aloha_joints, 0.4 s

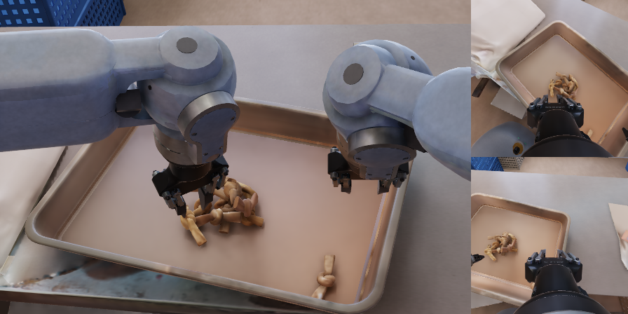R joints 27 34 -67 103 136 -32 59, 568 -243 98, 44 -1 -90, 0 -100 0, 36. L joints 149 79 -110 -81 -164 -16 -85, 540 -12 86, 27 17 -95, 54 -84 0, 27. Camera 0 -198 705, 71 15 -69, 11 -99 -11
[2.604, 1.387, -1.927, -1.414, -2.861, -0.280, -1.477, 0.26, 0.480, 0.591, -1.166, 1.792, 2.377, -0.556, 1.029, 0.34]

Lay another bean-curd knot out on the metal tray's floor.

[2.615, 1.400, -1.940, -1.406, -2.856, -0.292, -1.488, 0.25, 0.513, 0.593, -1.207, 1.790, 2.383, -0.546, 1.009, 0.35]
